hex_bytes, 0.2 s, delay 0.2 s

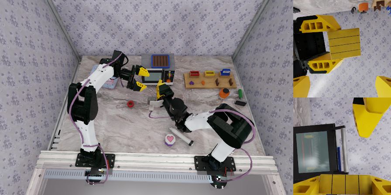R 50 722 506, -42 -1 91, 7 -100 2, 46. L -21 687 530, 95 27 -16, 19 -8 98, 69. Camera 906, -2 85 53, 100 2 0

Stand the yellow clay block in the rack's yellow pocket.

68880083085172E995A348088077ED8008008003EF
